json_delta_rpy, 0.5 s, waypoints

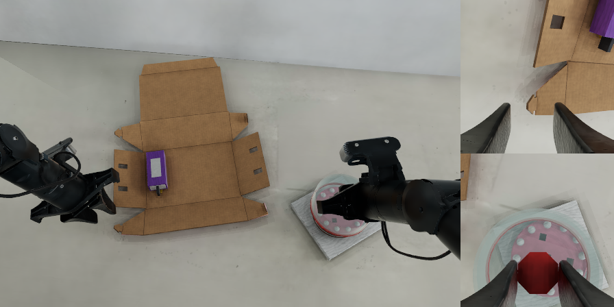R 303 -198 124, 41 19 -89, 26 -96 -8, 30. L 259 237 71, 1 -38 -93, 39 -85 35, 31. Camera 21 -21 713, 51 5 -86, 9 -100 0

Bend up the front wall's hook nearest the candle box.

{"right": {"position": {"x": 9.1, "y": -7.0, "z": -10.6}, "rotation": {"roll": -3.3, "pitch": -3.7, "yaw": 0.9}, "grip": 0.19}}
